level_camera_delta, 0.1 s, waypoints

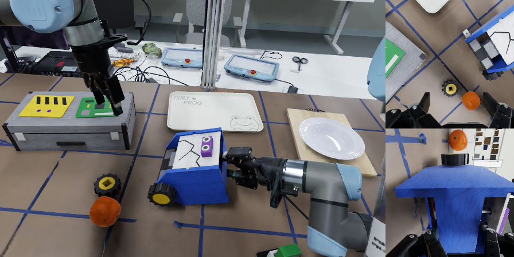R 99 531 465, -85 32 42, -34 -94 5, 62. L -200 397 530, 13 99 -8, 70 -15 -70, 88. Camera 642, 3 65 76, 100 -4 0

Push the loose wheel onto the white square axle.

R500499500500500501461 L479562490499524488500
